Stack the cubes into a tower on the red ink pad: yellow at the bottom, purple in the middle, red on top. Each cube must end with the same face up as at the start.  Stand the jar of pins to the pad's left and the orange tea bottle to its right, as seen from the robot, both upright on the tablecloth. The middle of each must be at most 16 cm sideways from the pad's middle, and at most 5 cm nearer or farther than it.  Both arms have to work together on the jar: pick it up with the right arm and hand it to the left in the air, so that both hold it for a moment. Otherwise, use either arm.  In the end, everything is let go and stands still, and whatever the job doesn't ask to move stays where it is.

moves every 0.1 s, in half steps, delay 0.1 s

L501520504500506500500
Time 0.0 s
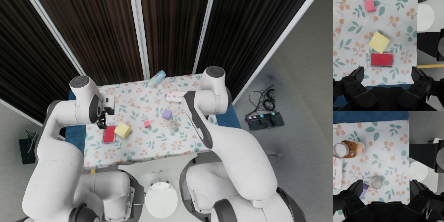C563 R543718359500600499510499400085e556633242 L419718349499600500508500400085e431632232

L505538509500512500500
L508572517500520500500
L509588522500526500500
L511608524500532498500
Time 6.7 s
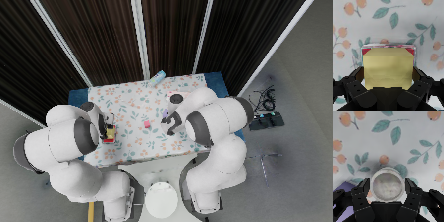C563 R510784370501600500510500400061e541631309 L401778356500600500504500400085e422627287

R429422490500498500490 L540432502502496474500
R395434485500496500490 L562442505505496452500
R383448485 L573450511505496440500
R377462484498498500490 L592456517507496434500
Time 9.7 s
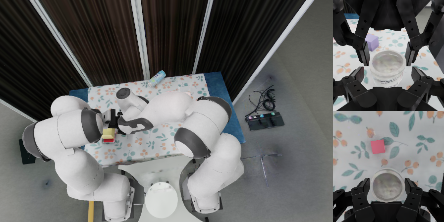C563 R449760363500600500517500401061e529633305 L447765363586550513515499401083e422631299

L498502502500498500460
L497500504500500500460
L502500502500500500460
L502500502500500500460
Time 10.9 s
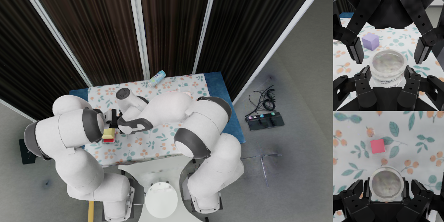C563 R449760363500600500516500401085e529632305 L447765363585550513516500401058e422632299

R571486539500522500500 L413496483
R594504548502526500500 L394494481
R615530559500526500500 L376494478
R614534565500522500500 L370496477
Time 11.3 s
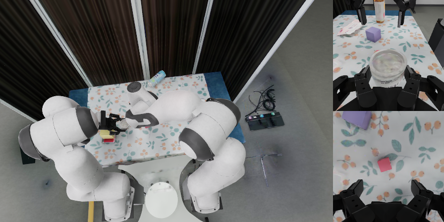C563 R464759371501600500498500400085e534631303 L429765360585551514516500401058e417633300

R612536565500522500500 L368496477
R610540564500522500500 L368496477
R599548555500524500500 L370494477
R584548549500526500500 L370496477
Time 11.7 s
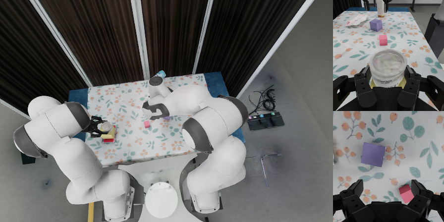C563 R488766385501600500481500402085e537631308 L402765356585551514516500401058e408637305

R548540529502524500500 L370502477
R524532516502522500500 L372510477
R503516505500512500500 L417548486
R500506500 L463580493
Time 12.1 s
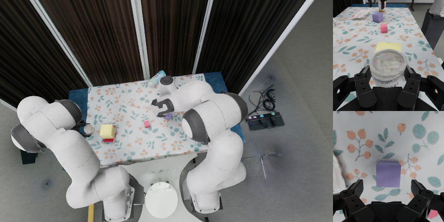C563 R497774390500600500464500407085e538634314 L373768351585551514516500401058e396647313

L504580501
L501554504
L492512501
L492498497
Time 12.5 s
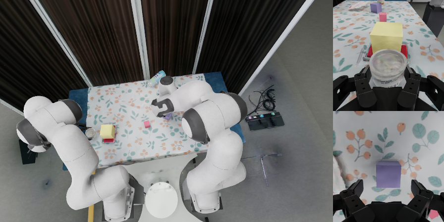C563 R497774390500600500464500407085e538634314 L374780352585550513515500401058e391655319

hold
hold
hold
hold
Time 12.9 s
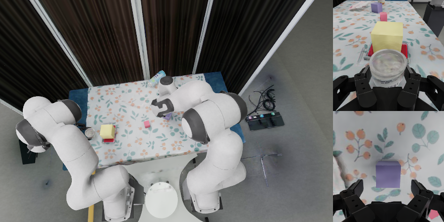C563 R497774390500600499464500407085e538634314 L374780352585550513515500401058e391656319

hold
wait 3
R500516498500500500491 L500516500
R501534496500502500491 L500534500
R500550498502502500494 L500548502
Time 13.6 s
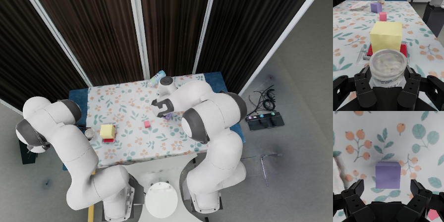C563 R498777390501600499464499407076e538636316 L374782351586550513515499401058e390657319

R500554500 L499546504
R500542500 L497528506
R500532500 L497516504
R500514502500500500460 L497508504502500500527
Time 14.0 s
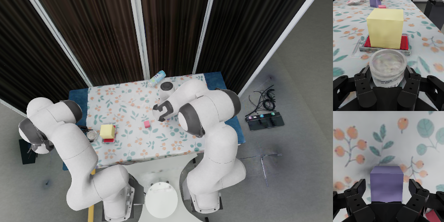C563 R498786389501600500464500407076e536639321 L374789351586550513515499401058e388661322

R500504502500500500460 L500506502502500500527
R498498502500500500460 L499504504502500500527
R500498500500500500460 L497504504500500500521
R500498500500500500460 L498504502500500500512
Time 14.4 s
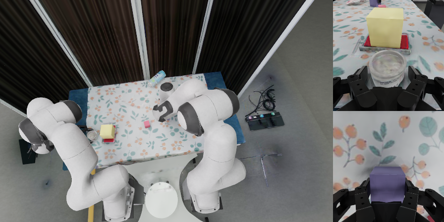C563 R498787390501600500464500407048e535640323 L374789351586550513515500401082e388662322

R500500500500500500460 L498504502
R500500500500500500460
R500500500500500500460
hold
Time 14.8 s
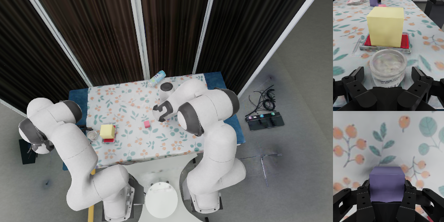C563 R498787390501600500464500407048e535639322 L374790351586550513515500401085e387662322

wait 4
R494478497 L484490498
R488456496 L468480495
R456432484500496500490 L441458489
R430428470500490500490 L427446485
R397444457500486500490 L423424485
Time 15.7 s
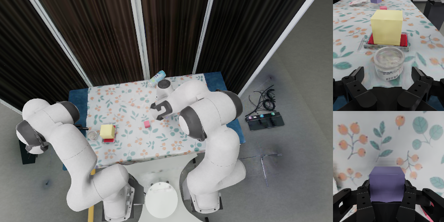C563 R492778388501600500466501406048e536636317 L365785350586550514515500401085e385661320

R389456458498488500490 L429412486
R384468461498488500490 L437420489
R382472461498488500490 L439436489
R378478460500488500490 L457464492
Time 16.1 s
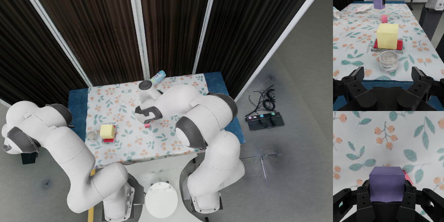C563 R469769379501600500476500403048e531635311 L350768348585550514515501401085e382658314

R379480458500488500490 L469476493
R380478460500488500490 L488490496
R380476460498486500490 L496496497
R380476462500486500490
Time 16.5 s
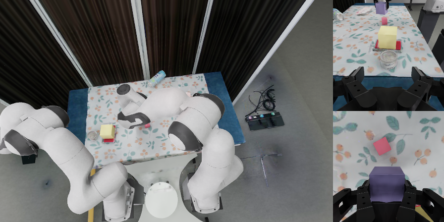C563 R444764370500600500486500401048e523637311 L345764347586550513515500401085e379659312

R378478460500488500490
R381480458500490498490
R378482460498490498490
R389488468498490498490
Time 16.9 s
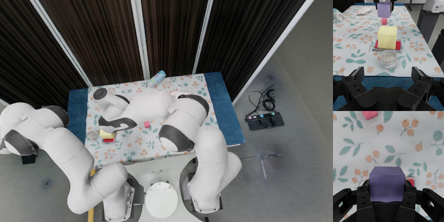C563 R419759361500600500495500400048e514643313 L345764347586550513515500401085e379659312

R403496472498488500490
R438510481500488500490
R461518488500488500490
R486514496500494500490
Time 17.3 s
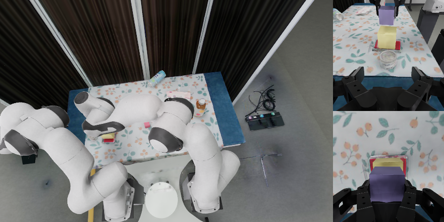C563 R402760355501600500503500400048e504651314 L345764347586550513515500401085e379659312

R494502501
R498494502
R500496498
hold
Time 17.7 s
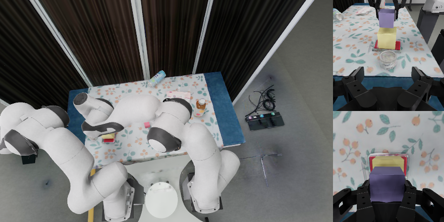C563 R400761355501600500505500400048e503652315 L345764347586550513515500401085e379659312

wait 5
R506518501
R512534502
R510538501
R502528502
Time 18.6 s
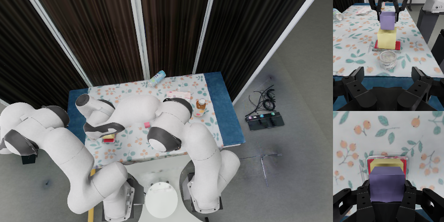C563 R402766355501600499505499400048e503652315 L345764347586550513515500401085e379659312

R498508502502498500537
R498506502502500500537
R498506502500500500537
R498504502500500500530
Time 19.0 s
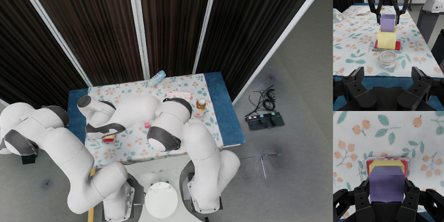C563 R402767355500600500505500400065e503653316 L345764347586550513515500401085e379659312

R497502504500500500521
R498502502500500500511
R498504502
hold
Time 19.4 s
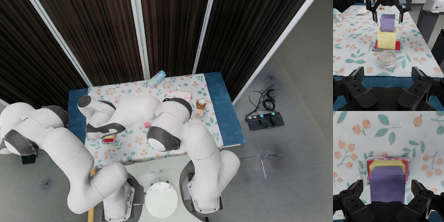C563 R402767355500600500505500400085e503653316 L345764347586550513515500401085e379659312

hold
hold
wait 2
R506474501 L506476503499498508500
R510450503 L510450503496496516500
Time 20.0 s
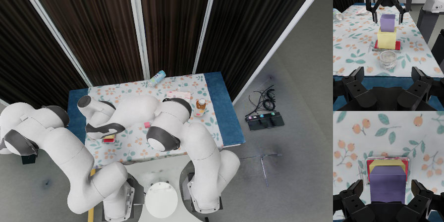C563 R402767355500600500505500400085e504653316 L345764347585551513515500401085e381657311

R547426511 L549426511494496525500
R581426516 L585428516491496531500
R622454526 L626464524491494533500
R633474529 L637488528494494529500
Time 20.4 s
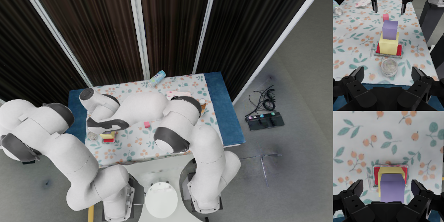C563 R413753359501600500505500400085e512644312 L356750350574566512518498402085e397640302

R637488530 L640510524494494527500
R635486530 L636516526494496525500
R633482529 L637516530494496527500
R635484530 L635518530492494527500
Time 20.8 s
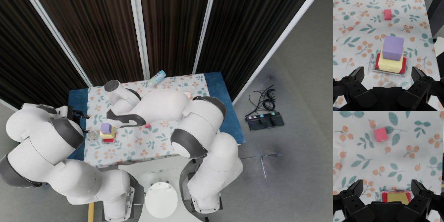C563 R441749366501600500505500400085e527633304 L386751356560579511521498402085e414627282

R635484532 L633518529492494527500
R635484532 L633518529494494527500
R633482529 L631518529494494527500
R633484529 L635516530494494527500
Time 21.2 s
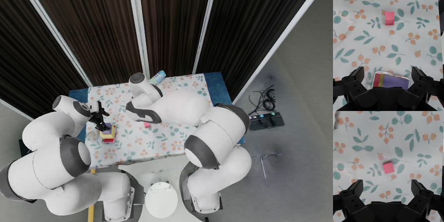C563 R473745374501600500505500400085e539627294 L418755363540591509525498403085e422625271

R633484531 L635516532494496525500
R633484531 L633518533494496525500
R633484531 L627534532492494527500
R635484532 L624544534492494527500
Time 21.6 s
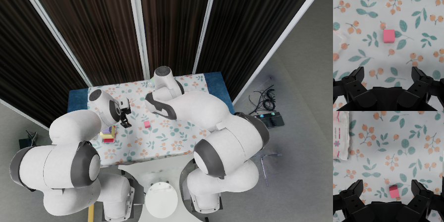C563 R498742381501600500505500400085e546625287 L443758367525597506527499404085e428625274

R635484532 L601564531492494529500
R633484531 L575578525491494531500
R633484531 L532572517494494525500
R633484533 L512554514498496516500
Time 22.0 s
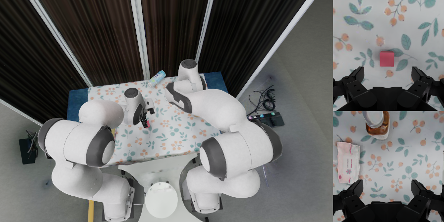C563 R526739388500600500505500400085e550625284 L463772372505600501531499405085e435629291

R623490532 L495520507499498508500
R609496530 L495504503
R568516520 L502498502
R539528512
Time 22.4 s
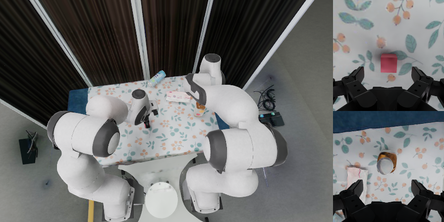C563 R550737394500600500505500400085e553625286 L463777373500600500531500405085e436631298

R508522503
R502508500
hold
hold
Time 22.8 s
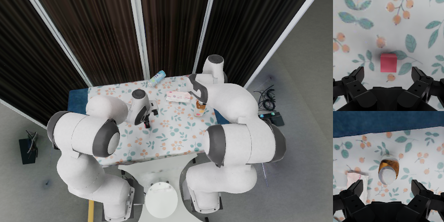C563 R553740395500600500505500400085e553625289 L463777373499600500532500405085e436631298

hold
hold
hold
L502516500500502500475
L502532498500504500475
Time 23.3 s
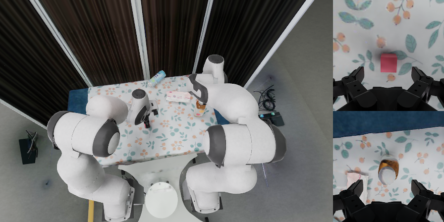C563 R553740395500600500505500400085e553625289 L463777372499600499531500405082e437632299

L502548498502502498478
L500550500502500498488
L500538500
L502530500
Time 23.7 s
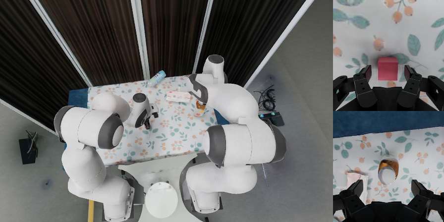C563 R553740395500600500505500400085e553625288 L463786372500600500531500405060e438635305

L502514502500500500460
L500506502500500500460
L500498502500500500460
L500498500500502500460
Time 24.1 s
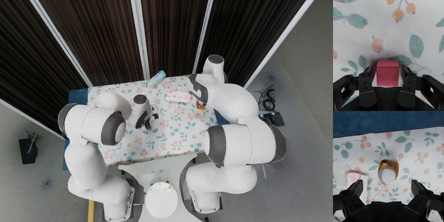C563 R553740395500600500505500400085e553625288 L463789372500600500531500405042e439637308

L500498500500502500463
L500498500500500500468
L500498500500500500468
L500498498500500500468
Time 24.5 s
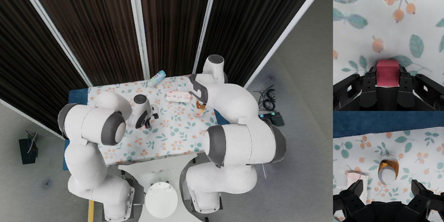C563 R553740395500600500505500400085e553625288 L463789372500600500530500405032e438636306

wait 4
L494476499
L488452498
L457420488500506500490
L430410478500510500490
L399414469500512500490
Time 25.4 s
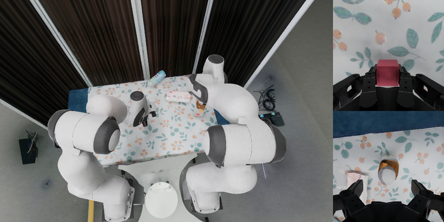C563 R553740395500600500505500400085e553625288 L458777371499600500527500404032e435631297

L389422468500512500490
L384432465498512498490
L382436465500512498490
L380438464500512498490
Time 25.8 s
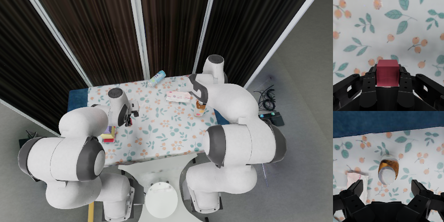C563 R553740395500600500505500400085e553625288 L435761365500600500519500402032e429625275

L380440466500510500490
L387450470498510500490
L395460473500512500490
L428486479500514500490
